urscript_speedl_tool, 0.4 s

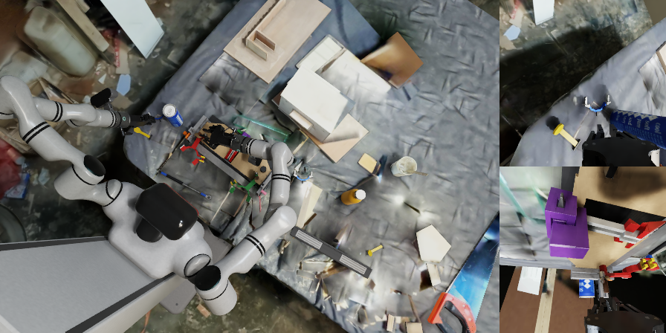R -159 1164 324, -82 45 35, -39 0 -92, 19. L -387 1252 397, 40 88 23, 86 -45 22, 18. Camera 1321, 0 98 17, 100 0 0

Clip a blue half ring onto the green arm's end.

speedl(in_tool([0.000, -0.001, 0.000, 0.00, 0.00, 0.00]), a=5) # right
rq_move(181) # right
speedl(in_tool([0.057, -0.021, 0.027, 0.55, 0.10, 0.00]), a=5) # left
rq_move(184) # left
